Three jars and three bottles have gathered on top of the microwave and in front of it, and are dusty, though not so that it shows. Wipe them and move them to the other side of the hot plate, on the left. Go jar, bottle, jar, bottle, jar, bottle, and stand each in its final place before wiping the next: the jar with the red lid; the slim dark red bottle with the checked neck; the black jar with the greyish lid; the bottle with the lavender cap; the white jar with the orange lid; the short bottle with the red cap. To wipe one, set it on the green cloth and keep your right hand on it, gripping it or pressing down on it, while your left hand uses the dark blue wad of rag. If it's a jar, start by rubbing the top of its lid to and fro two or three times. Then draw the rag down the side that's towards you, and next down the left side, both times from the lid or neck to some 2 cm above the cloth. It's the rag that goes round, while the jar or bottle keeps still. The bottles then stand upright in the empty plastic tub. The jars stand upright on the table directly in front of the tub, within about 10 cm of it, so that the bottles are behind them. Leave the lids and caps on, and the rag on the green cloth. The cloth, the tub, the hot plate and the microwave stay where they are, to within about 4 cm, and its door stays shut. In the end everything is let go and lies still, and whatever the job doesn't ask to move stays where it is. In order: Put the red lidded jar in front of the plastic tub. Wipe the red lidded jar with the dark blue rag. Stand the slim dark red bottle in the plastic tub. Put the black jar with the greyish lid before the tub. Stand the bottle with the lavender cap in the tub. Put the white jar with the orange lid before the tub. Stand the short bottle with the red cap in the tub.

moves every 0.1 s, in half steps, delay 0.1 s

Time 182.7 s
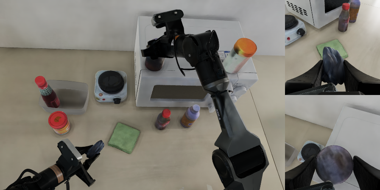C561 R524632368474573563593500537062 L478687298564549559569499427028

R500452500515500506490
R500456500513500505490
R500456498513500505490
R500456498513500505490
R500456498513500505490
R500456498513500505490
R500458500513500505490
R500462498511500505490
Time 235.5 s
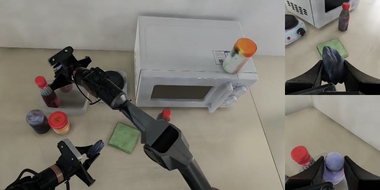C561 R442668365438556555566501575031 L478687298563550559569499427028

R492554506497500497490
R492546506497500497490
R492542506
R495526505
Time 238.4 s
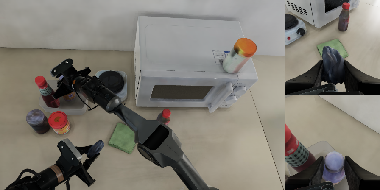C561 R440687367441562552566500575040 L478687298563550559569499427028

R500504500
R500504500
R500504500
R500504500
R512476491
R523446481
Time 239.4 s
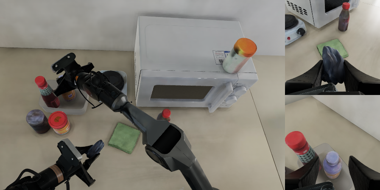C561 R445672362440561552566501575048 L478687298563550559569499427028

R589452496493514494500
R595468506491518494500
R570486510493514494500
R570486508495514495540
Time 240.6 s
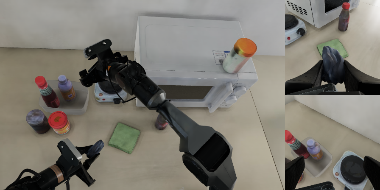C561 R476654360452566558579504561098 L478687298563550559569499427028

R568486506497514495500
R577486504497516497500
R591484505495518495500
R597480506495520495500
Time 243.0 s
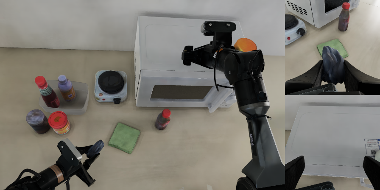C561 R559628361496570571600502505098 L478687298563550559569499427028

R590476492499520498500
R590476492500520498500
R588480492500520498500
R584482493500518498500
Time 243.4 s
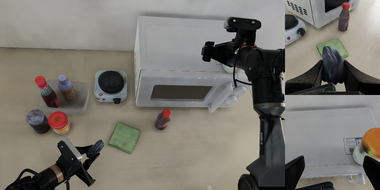C561 R573624360504569572600501493098 L478687298563550559569499427028

R559488495500514498500
R552492496500512500500
R548496497500510500500
R550496497500510500500
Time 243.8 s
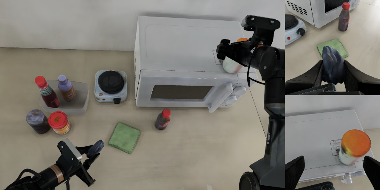C561 R583621359510568573599501485098 L478687298563550559569499427028

R543496500498508500500
R529500501498506500500
R524504502
R522508503496506499500
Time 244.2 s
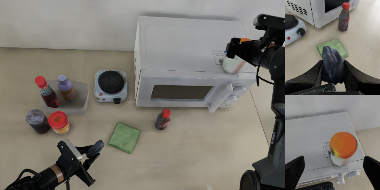C561 R589619359513567573598501481098 L478687298563550559569499427028

R524508504498506500500
R526508502498506500500
R528506503498506500500
R528506503498506500500
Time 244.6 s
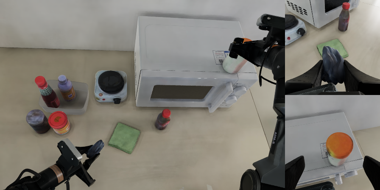C561 R591618358515567573598501479098 L478687298563550559569499427028

R521506505
R515506506
R511506507
R509506506
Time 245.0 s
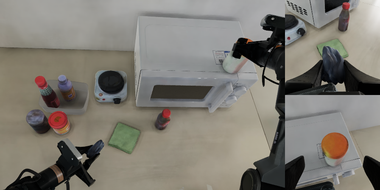C561 R594618358516566573597500478098 L478687298563550559569499427028

R509506506
R507506504
R504504501
hold
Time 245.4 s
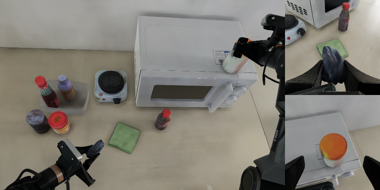C561 R595619359517567573597500477098 L478687298563550559569499427028

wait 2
R502512511496500501500
R503524523
R505538538491500502500
R507544549491500502500
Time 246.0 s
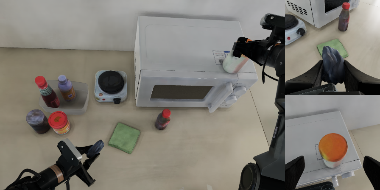C561 R595621361516569571597500477098 L478687298563550559569499427028

R508544553491500502500
R507542549491500502500
R503526531
R501518523496500501500
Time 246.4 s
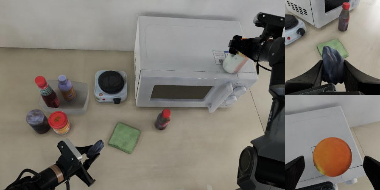C561 R597629369515573567597500477098 L478687298563550559569499427028

R499516522
R498512518498500501500
R497510512
R495504505
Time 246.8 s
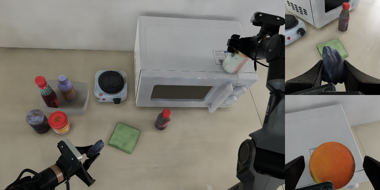C561 R598632372515574565597500477098 L478687298563550559569499427028

R494498501
R494498501500500500460
R494498501500500500460
R494500501500500500460
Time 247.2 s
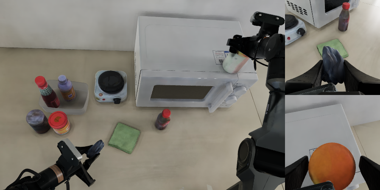C561 R598632373515574565597500477076 L478687298563550559569499427028

R496500499500500500460
R498500500500500500460
R498500500500500500460
hold
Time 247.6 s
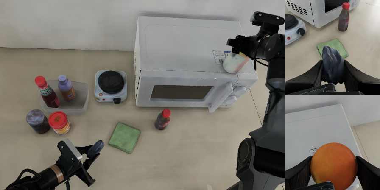C561 R598632373515574565597500477068 L478687298563550559569499427028

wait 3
R500472500509500498490
R500444500517500496490
R500448500515500497490
R500452500515500497490
R500460498513500497490
R502466499511500496490
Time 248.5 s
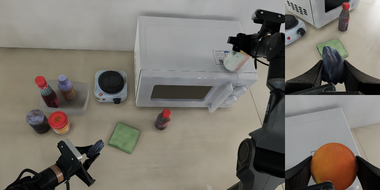C561 R598630373515573567597501477068 L478687298563550559569499427028

R502470500509500496490
R502472500509500496490
R502474500509500498490
R502480500507500497490
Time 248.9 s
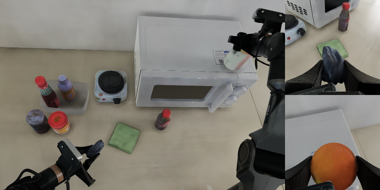C561 R598628373515571568597501477068 L478687298563550559569499427028

R502488500
R502494500
hold
hold
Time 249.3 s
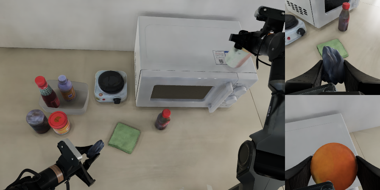C561 R597626373516569570597501477068 L478687298563550559569499427028

hold
R500504500
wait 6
R486494489500496500490
R473484475502492499490
R457484457504486499490
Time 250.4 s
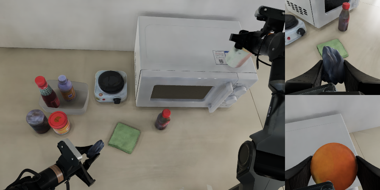C561 R597625372516569570597501477068 L478687298563550559569499427028

R444488448504482499490
R437496444504480499490
R433502445504478501490
R432506447502476500490
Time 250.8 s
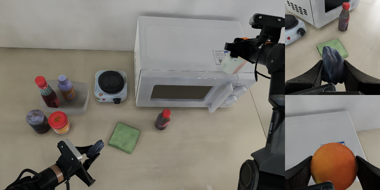C561 R589624363511568572599499486068 L478687298563550559569499427028

R432504447501476502490
R430504449500474502490
R428504450498472501490
R425508452494470501490
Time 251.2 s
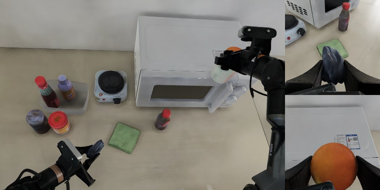C561 R579624354502568573600499499068 L478687298563550559569499427028

R421514451491466502490
R420524454489462502490
R419530460487458501490
R420540467490456500490
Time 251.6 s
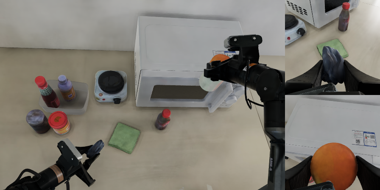C561 R567626347489570570599498517068 L478687298563550559569499427028

R421548471492456500490
R425554478494456501490
R428556485495456503490
R430556492499454504490
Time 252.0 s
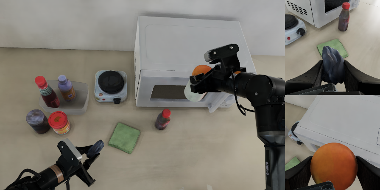C561 R556634342474574562592498540068 L478687298563550559569499427028

R430556494499454504490
R429556496499454504490
R428560500497452503490
R428558500497452503490
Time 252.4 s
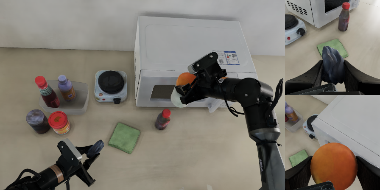C561 R545642340459574553578498562068 L478687298563550559569499427028

R429556498497450503490
R430550494497450503490
R430550490495450503490
R431552478493450503490
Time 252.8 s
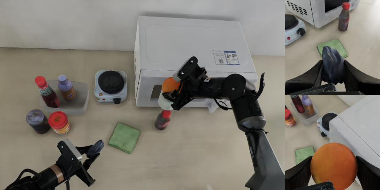C561 R535650341447574541559497581068 L478687298563550559569499427028

R432552467493448504490
R432554457493448504490
R433558451493450504490
R437558446491452504490
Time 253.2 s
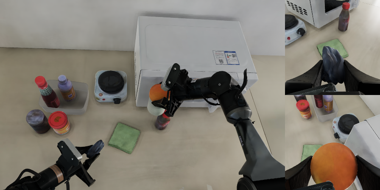C561 R526658337439575526535497593068 L478687298563550559569499427028

R439558445491454504490
R437556444493456504490 L499496514500498498490
R437556444493458504490 L499492529500494498490
R434556448493458504490 L497486549500492498490
